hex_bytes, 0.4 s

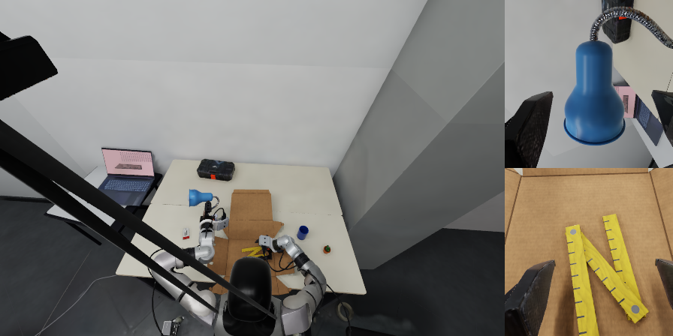R 25 987 367, -80 60 0, 1 2 100, 77. L -205 767 471, -16 29 94, -17 93 -31, 75. Camera 1034, 0 72 69, 100 0 0

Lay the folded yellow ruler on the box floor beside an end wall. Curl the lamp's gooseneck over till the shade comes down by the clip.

8008008008008008000D67F97FC7FA802805802146
